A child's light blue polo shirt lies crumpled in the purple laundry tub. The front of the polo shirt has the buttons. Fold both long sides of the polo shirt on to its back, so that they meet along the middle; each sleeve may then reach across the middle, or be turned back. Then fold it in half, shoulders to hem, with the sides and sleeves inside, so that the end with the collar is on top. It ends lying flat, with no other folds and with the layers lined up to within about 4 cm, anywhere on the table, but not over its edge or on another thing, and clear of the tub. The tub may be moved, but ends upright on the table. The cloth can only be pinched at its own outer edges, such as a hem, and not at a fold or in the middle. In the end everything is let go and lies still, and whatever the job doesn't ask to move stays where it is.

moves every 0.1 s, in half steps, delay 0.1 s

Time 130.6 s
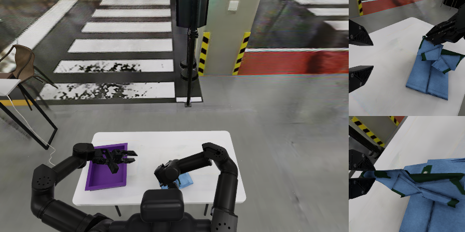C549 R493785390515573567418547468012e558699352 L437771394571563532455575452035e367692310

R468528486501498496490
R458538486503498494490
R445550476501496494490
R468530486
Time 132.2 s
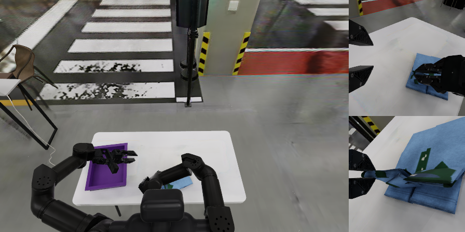C549 R474807382518571569424554464012e535721349 L437771394571563532455575452035e367692310

R491512494
R495506495
R496500499
hold
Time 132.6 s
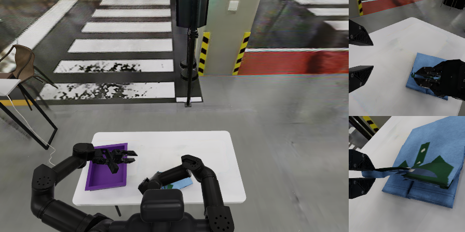C549 R473809381518571568424554464012e535723349 L437771394571563532455575452035e367692310

hold
hold
hold
hold
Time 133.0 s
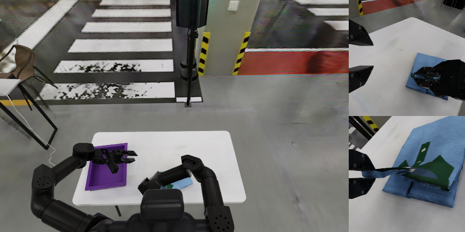C549 R473809381517571568424554464012e535723349 L437771394571563532455575452035e367692310

R500500500500498500514
R500498500498498500508
R497486493498500500518
R494472489500500500512
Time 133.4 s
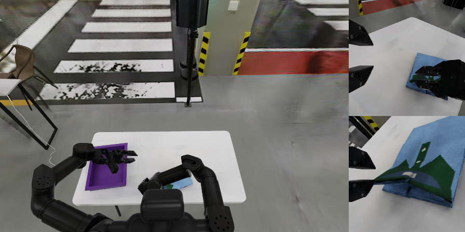C549 R472808381517571568424554463020e535723349 L437771394571563532455575452035e367692310

R489452482500500502511e509494504
R490434478499500504506e515486507
R504420489494500513516
R520410504490498521514
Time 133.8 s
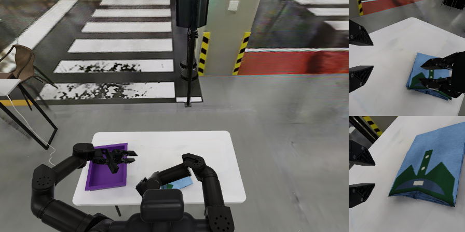C549 R471798377516573567423552462034e538720350 L437771394571563532455575452035e367692310

R533398518489500526523
R537396519489500528517
R524434515495500517511e565448500
R507476507e518472501
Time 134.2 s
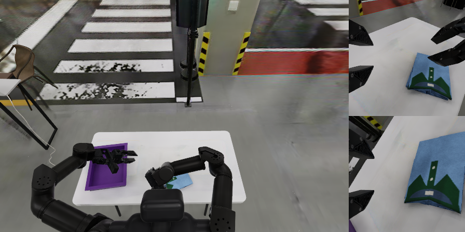C549 R478778380502579561415533460058e555710352 L437771394571563532455575452035e367692310

hold
hold
hold
hold
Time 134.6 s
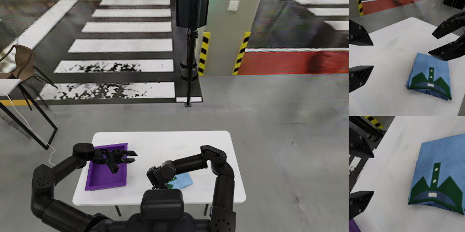C549 R478778380502579561415534459059e557707352 L437771394571563532455575452035e367692310

hold
hold
hold
hold
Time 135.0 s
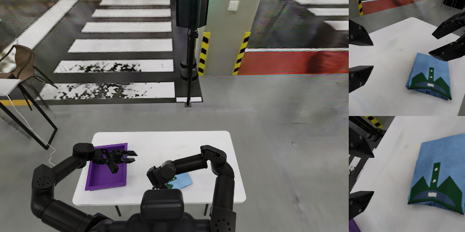C549 R478778380502579561415534459059e557707352 L437771394571563532455575452035e367692310

hold
hold
hold
hold
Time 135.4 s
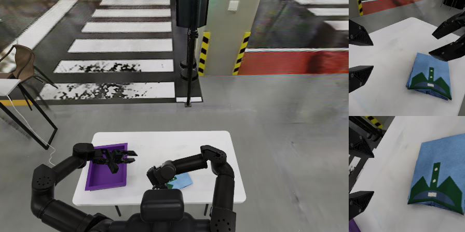C549 R478778380502579561415534459059e557707352 L437771394571563532455575452035e367692310

hold
hold
hold
hold
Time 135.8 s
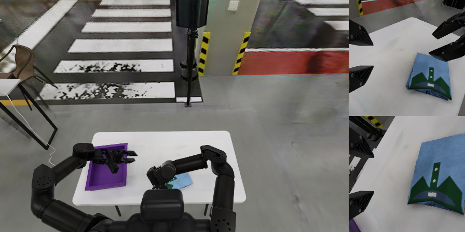C549 R478778380502579561415534459059e557707352 L437771394571563532455575452035e367692310

done
